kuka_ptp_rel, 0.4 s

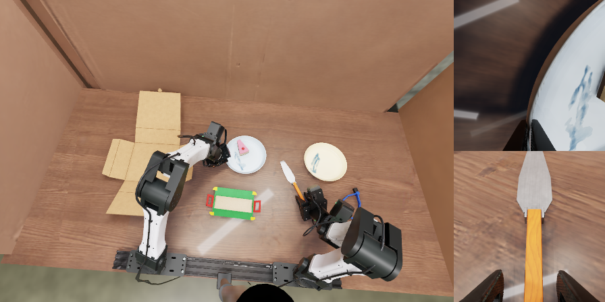R joints -29 100 13 35 -44 -40, 286 -276 15, 74 36 -57, 43 -90 0, 38. L joints -20 124 81 -29 17 -46, 418 46 23, 17 -40 -90, 36 -83 43, 4. Camera 17 28 932, 44 2 -90, 8 -100 2

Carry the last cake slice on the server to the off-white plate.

R: PTP_REL {A1 0.15, A2 0.20, A3 0.00, A4 0.26, A5 0.09, A6 0.16}
R: GRIP(38.5)
L: GRIP(0.0)
